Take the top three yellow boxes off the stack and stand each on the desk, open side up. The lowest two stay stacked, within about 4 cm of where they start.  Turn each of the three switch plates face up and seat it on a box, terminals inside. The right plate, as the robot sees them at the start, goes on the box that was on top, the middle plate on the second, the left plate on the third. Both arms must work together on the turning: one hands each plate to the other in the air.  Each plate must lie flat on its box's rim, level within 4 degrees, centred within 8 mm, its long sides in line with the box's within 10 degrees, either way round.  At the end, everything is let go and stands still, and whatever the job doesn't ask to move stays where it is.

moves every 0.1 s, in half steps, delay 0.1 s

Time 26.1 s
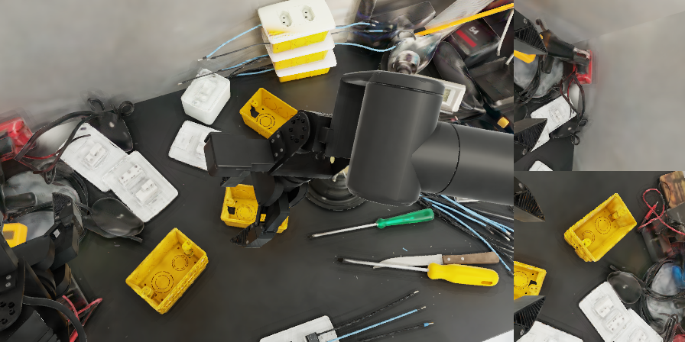C566 R489686315450586488477501597086e596623296 L427658307465557574590500543077e449644186

R458486470502460498500
R458490470500460498500
R459490472500462498500
R459490472502464500500
R463492475502468500500
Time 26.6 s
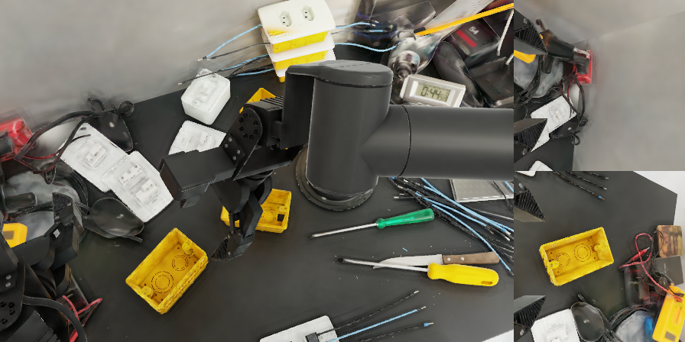C566 R477683307458586471445501583086e586616302 L427658307465557574590500543077e449644186

R475496482500476500500
R478494487500482500500
R482496490502484498500
R482496488502484500500
R488496491500488500500
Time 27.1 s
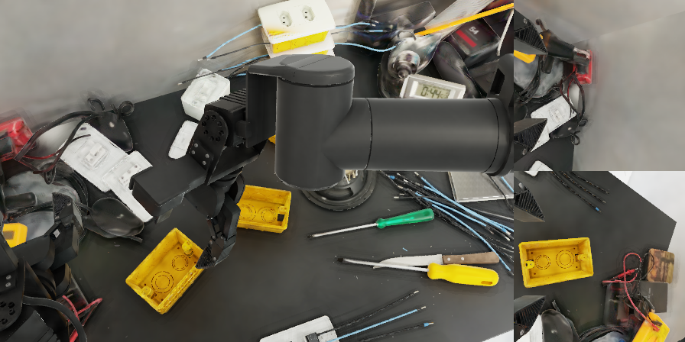C566 R471681302464586464429500570086e577612303 L427658307465557574590500543077e449644186

R491498494500490498500
R491498494500492500500
R491498494500492500500
R491498494500492500500
R490496491500492500500
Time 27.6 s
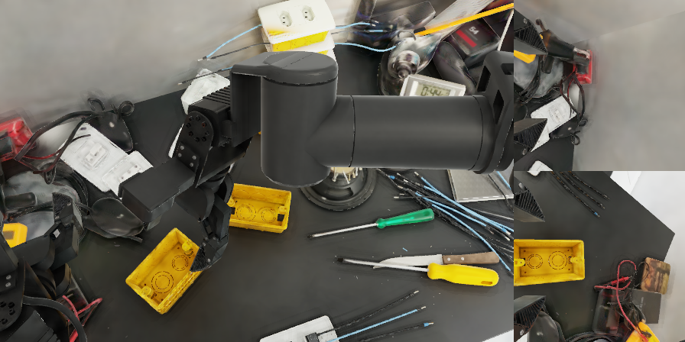C566 R468681300467586461423500564086e573611303 L427658307465557574590500543077e449644186

R495498497
hold
hold
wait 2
R500510498
R499520496
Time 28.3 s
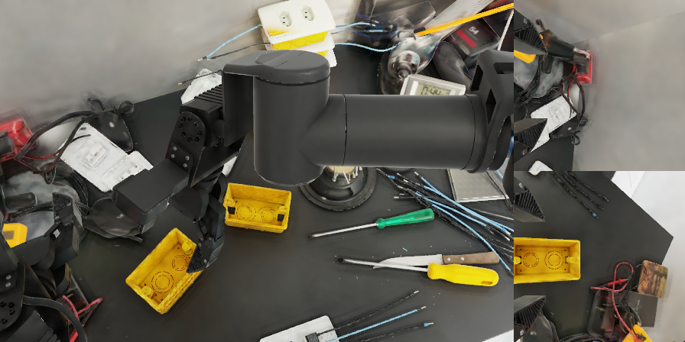C566 R467680300468586460422500562086e571611303 L427658307465557574590500543077e449644186

R496542489
R493558484500502500500
R494564482
R494560482
R496546489
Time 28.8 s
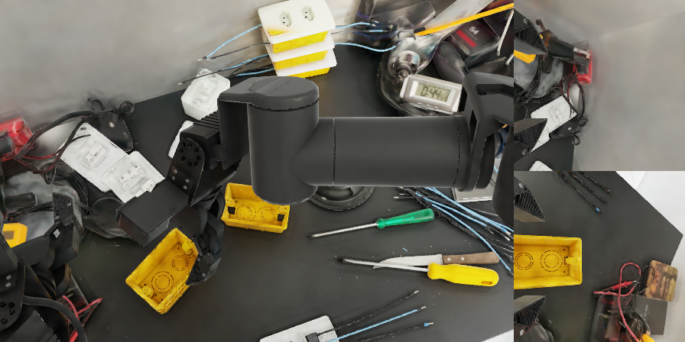C566 R466691297468586461422499563086e569615300 L427658307465557574590500543077e449644186

R498536491
R499522496
R499514496
R498506500500502500468
R498504500500502500468
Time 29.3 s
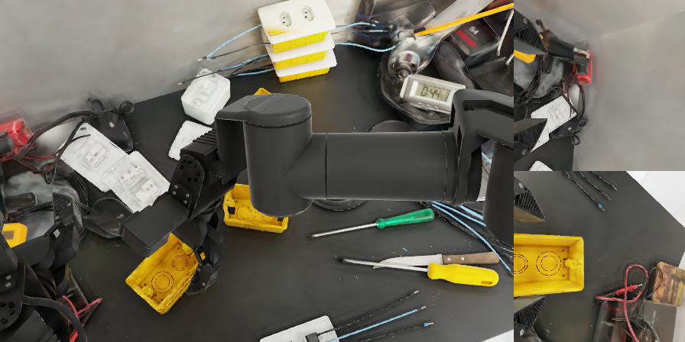C566 R465698296468586461422500563083e568618298 L427658307465557574590500543077e449644186

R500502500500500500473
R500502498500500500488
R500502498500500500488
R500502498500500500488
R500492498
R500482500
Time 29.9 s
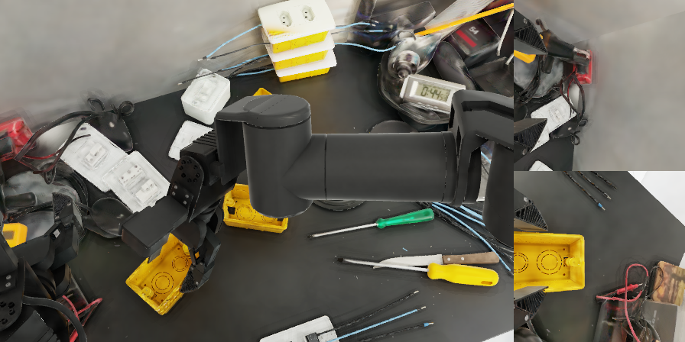C566 R465698296468586461422500563067e568617298 L427658307465557574590500543077e449644186

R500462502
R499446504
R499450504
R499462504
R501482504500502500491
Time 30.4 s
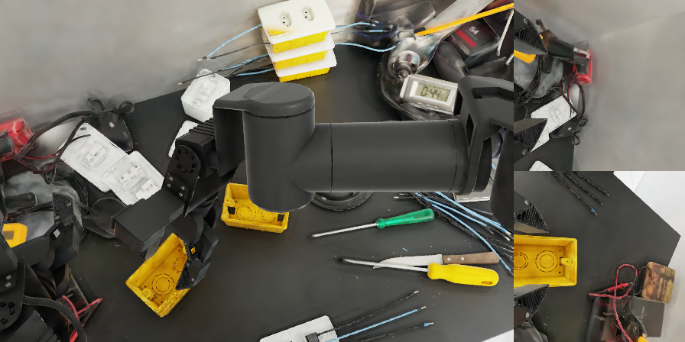C566 R465689295468586461422500563060e569615300 L427658307465557574590500543077e449644186

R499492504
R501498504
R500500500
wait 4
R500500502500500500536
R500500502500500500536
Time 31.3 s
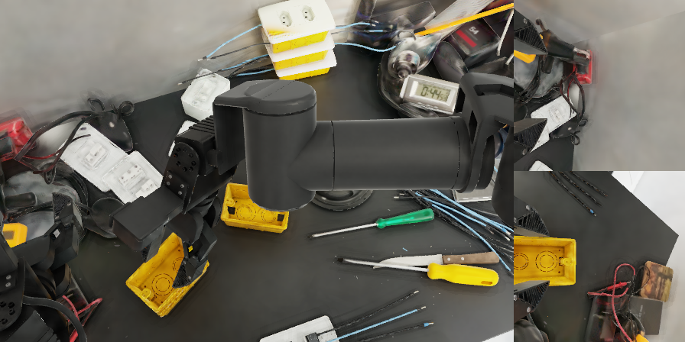C566 R465688295468586461423500563057e569614300 L427658307465557574590500543077e449644186

R500500500500500500529
R500498500500500500512
hold
hold
hold
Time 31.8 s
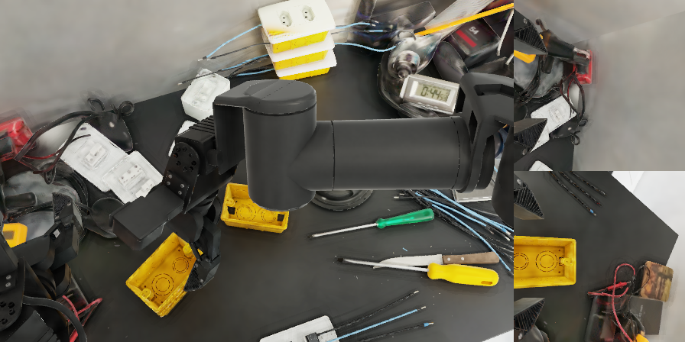C566 R465688295468586461423500563090e569615300 L427658307465557574590500543077e449644186

hold
R500508500
R500518500
R500534498
R501544494500502500500
R501544494
R501538494
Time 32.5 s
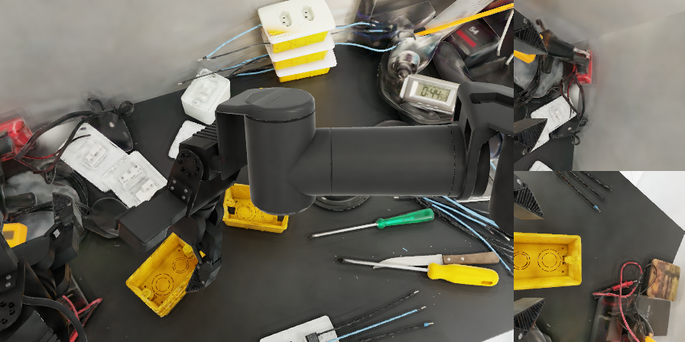C566 R465694296467586462423500564090e569617299 L427658307465557574590500543077e449644186

R499524496
R499514496
R499506496500500500464
R499504496500500500464
R499504496500500500469
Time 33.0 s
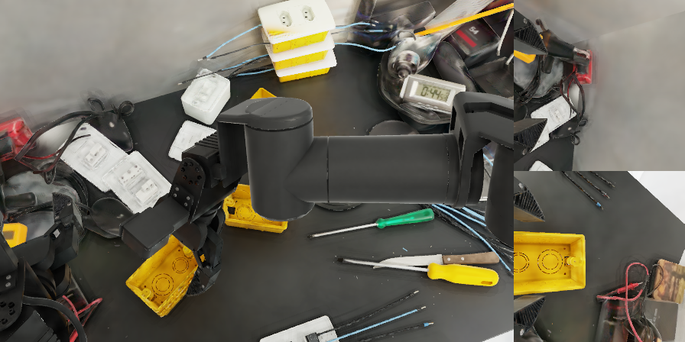C566 R466698295467586461424500565077e568618298 L427658307465557574590500543077e449644186

R498502498500500500486
R500502498500500500488
R500502498500500500488
R500502498500500500488
R500492498
R500482498
R500462500
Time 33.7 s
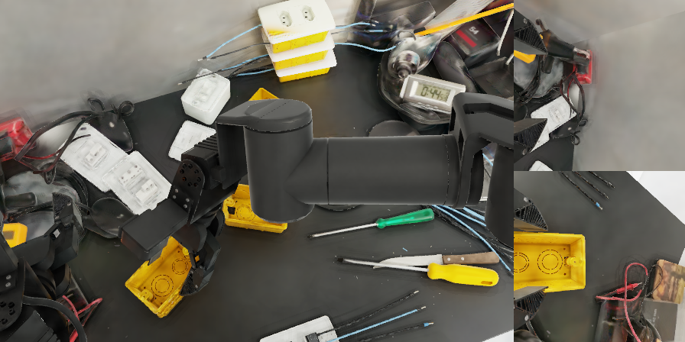C566 R465698295467586461424500565067e568618298 L427658307465557574590500543077e449644186

R499444504
R499450506
R499462506
R501480504
R499488504
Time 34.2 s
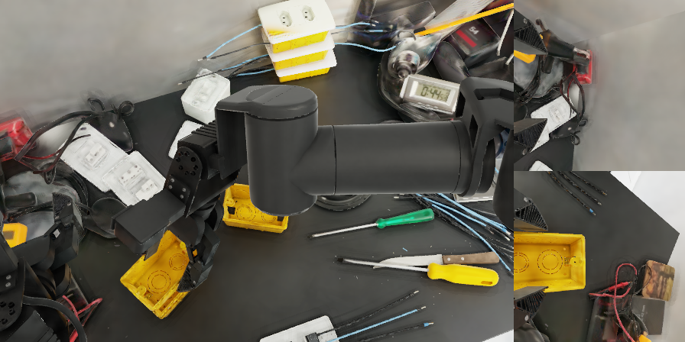C566 R466689295467586461424500565067e570615300 L427658307465557574590500543077e449644186

R500496502
R500496502
hold
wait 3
R508500500500506500490
R515500499500512500490
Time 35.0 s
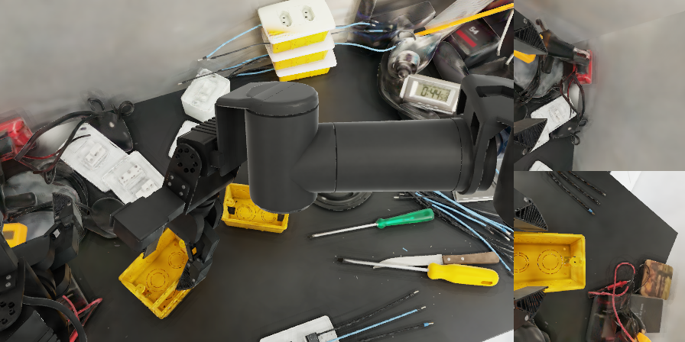C566 R466688295467586462424500565067e571615300 L427658307465557574590500543077e449644186

R529500498500522500490
R542500497500530500490
R550500495500536500490
R551502493500538502490
R551500491498538502490
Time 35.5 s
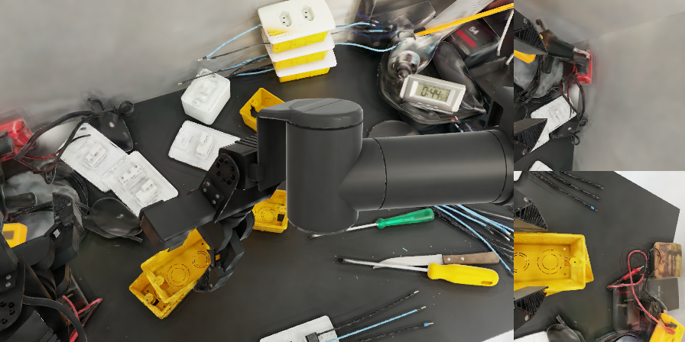C566 R475688296459587472443499582067e583620299 L427658307465557574590500543077e449644186

R553502492498538500490
R551500491498538502490
R551500491498538502490
R551504491498538502490
R549504491498538502490
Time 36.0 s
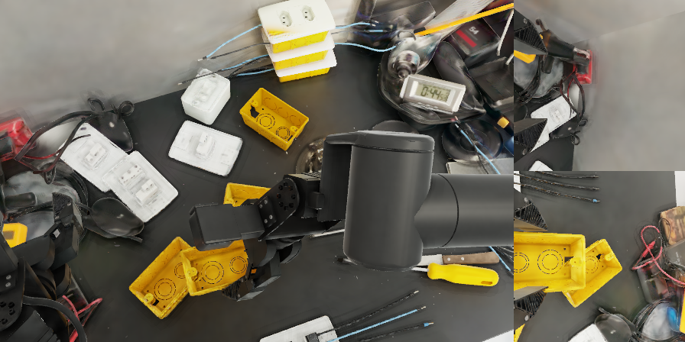C566 R488688296452587488475499597067e595631290 L427658307465557574590500543077e449644186

R551514491498538502490
R549518491498538502490
R544530487498534502490
R539538490498532502490
R527558490496520499490e528514459
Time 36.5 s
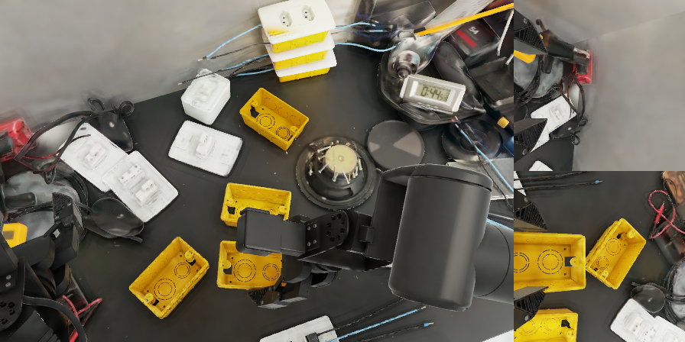C566 R502693296449586506510499600067e602642273 L427658307465557574590500543077e449644186

R514570491496510499490e525504481
R510550502
R507542495
R500540498
R505538497
